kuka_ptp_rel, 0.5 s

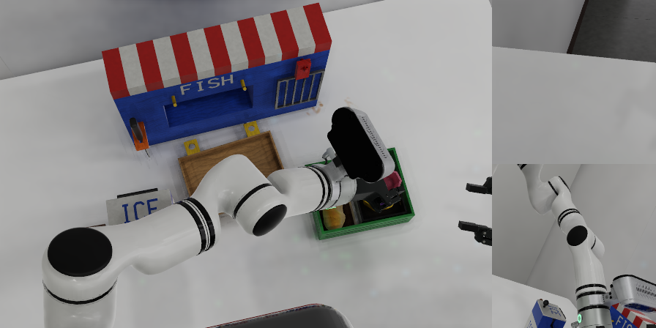R joints 15 70 7 38 28 106 181, 247 -242 273, 36 93 -2, 83 -32 45, 40. L joints -73 -114 -27 -55 96 -21 18, 348 -197 103, 16 -68 -71, -97 -23 1, 36. Camera 99 70 1032, 32 -6 -95, -19 -98 0

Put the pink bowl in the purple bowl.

R: PTP_REL {A1 0.00, A2 0.04, A3 -0.09, A4 0.04, A5 0.00, A6 -0.02, A7 -0.01}
R: GRIP(39.9)
L: PTP_REL {A1 2.82, A2 -1.10, A3 -0.68, A4 1.59, A5 -2.49, A6 1.41, A7 6.32}
L: GRIP(24.4)
